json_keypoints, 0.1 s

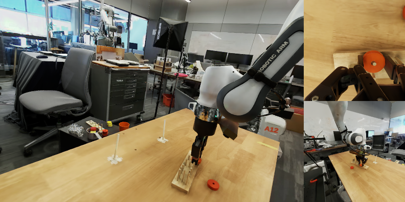R 549 87 31, 0 0 -100, -21 98 0, 36. Camera 357 602 393, 63 -72 -30, -72 -68 13
{"arm": {"points": [549.4, 87.5, 151.2, 554.8, 59.7, 31.2, 543.0, 114.7, 31.1]}}

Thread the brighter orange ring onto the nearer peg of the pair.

{"arm": {"points": [549.9, 87.9, 144.6, 551.6, 78.2, 24.6, 547.3, 97.8, 24.6]}}
